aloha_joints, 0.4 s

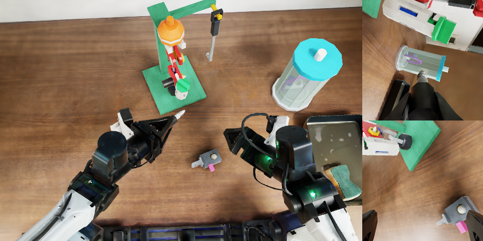R joints 14 36 26 -30 -18 53, 222 -136 169, 63 48 -61, -20 -65 -73, 82. L joints -33 57 19 21 13 -94, 262 34 199, 67 -69 -28, 31 -9 95, 22. Camera -1 5 890, 36 0 -93, -4 -100 -1
[-0.575, 0.991, 0.339, 0.370, 0.224, -1.647, 0.24, 0.247, 0.627, 0.449, -0.518, -0.314, 0.925, 0.87]

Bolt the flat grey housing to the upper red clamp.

[-0.568, 0.984, 0.338, 0.363, 0.220, -1.634, 0.00, 0.166, 0.760, 0.584, -0.657, -0.391, 0.432, 0.87]
